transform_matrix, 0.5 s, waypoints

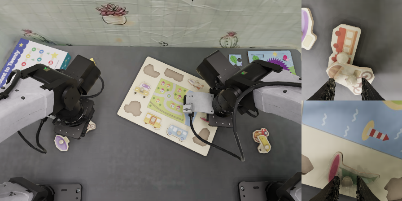R 219 -158 22, -2 -1 -100, 99 -11 -2, 22. L 188 218 28, -12 6 -99, 95 -27 -14, 31. Camera 82 33 627, 29 -2 -96, -1 -100 1
right matrix: 0.112 0.994 -0.019 0.219 0.994 -0.112 -0.012 -0.158 -0.014 -0.018 -1.000 0.022; gripper: 0.022
left matrix: 0.272 0.954 -0.124 0.188 0.962 -0.267 0.062 0.218 0.026 -0.136 -0.990 0.028; gripper: 0.031

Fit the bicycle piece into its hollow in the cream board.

right matrix: 0.118 0.993 -0.026 0.219 0.993 -0.119 -0.018 -0.159 -0.021 -0.023 -1.000 0.025
left matrix: 0.291 0.948 -0.131 0.190 0.956 -0.282 0.085 0.219 0.043 -0.150 -0.988 0.023; gripper: 0.032
